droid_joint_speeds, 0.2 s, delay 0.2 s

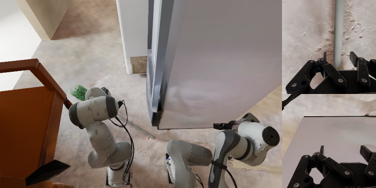R joints -18 -92 -36 -158 -24 95 -28, 141 -440 383, 47 0 -88, 1 100 0, 87. L joints 14 11 -3 -151 1 161 -46, 422 308 25, 0 0 -100, -84 54 0, 60. Camera -176 39 1238, 54 0 -84, -3 -100 -2

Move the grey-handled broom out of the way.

[0.00, 0.00, 0.00, 0.00, 0.00, 0.00, 0.00, 0.00, 0.01, 0.05, 0.00, 0.01, -0.02, 0.03, 0.03, 0.77]
